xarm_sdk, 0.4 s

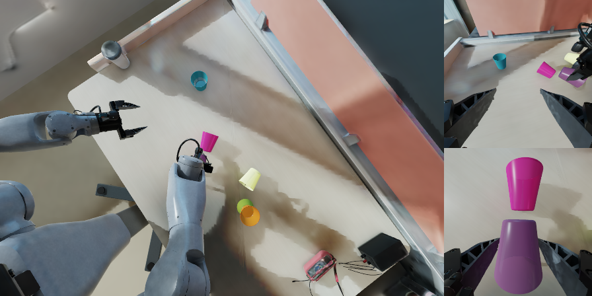R 430 39 77, 12 8 -99, 61 -80 0, 63. L 352 302 184, 78 -20 -60, -26 -97 0, 83. Camera 506 -28 997, 5 6 -100, 82 -57 0
right.set_servo_cartesian([430.2, 38.6, 76.9, 179.8, -8.2, 37.3])
right.set_gripper_position(651)
left.set_servo_cartesian([352.3, 301.7, 184.3, -179.6, -53.4, -15.2])
left.set_gripper_position(850)

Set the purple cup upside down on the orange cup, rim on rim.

right.set_servo_cartesian([421.7, -16.7, 117.4, 180.4, -20.5, 37.5])
right.set_gripper_position(581)
